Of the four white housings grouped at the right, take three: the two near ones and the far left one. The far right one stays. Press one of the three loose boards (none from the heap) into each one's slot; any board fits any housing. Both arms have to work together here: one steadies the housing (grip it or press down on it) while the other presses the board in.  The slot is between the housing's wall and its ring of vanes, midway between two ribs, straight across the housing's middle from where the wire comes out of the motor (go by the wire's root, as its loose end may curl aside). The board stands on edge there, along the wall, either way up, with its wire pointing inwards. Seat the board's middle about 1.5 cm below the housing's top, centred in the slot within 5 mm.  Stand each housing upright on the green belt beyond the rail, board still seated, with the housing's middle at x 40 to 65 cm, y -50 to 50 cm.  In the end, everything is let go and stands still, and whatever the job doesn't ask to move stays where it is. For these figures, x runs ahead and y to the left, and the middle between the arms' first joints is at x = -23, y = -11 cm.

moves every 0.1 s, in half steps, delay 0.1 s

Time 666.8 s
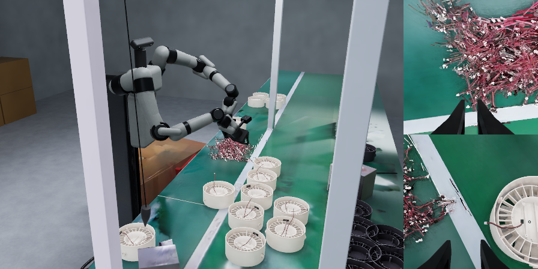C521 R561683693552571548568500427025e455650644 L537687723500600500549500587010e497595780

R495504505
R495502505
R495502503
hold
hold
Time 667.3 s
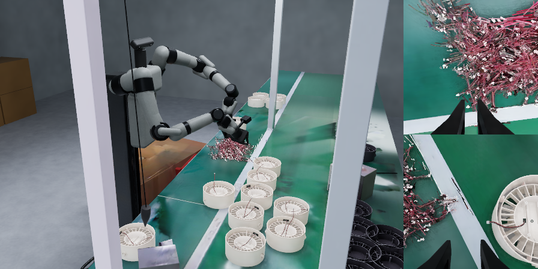C521 R560683693551571549569501427025e455650644 L537687723500600500549500587010e497595780

hold
hold
hold
hold
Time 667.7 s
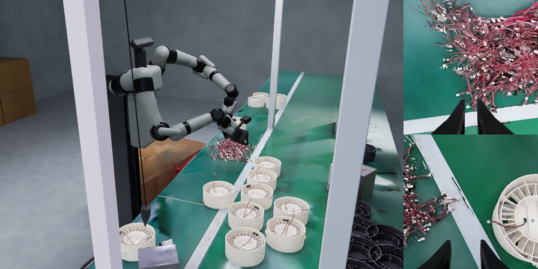C521 R560684693551571549569501427025e455650644 L537687723500600500549500587010e497595780

hold
hold
hold
hold
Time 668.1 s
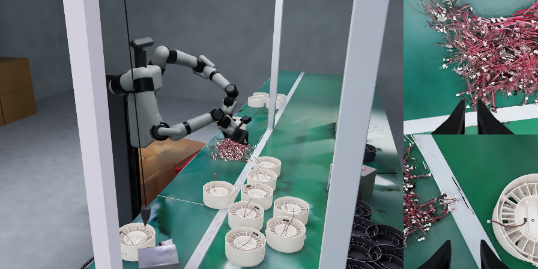C521 R560684693551571549569501427025e455650644 L537687723500600500549500587010e497595780

hold
hold
hold
hold
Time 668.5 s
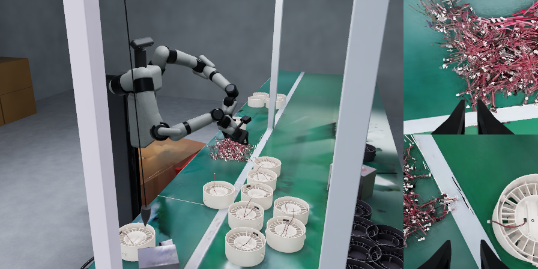C521 R560684693551571549569501427025e455650644 L537687723500600500549500587010e497595780

done
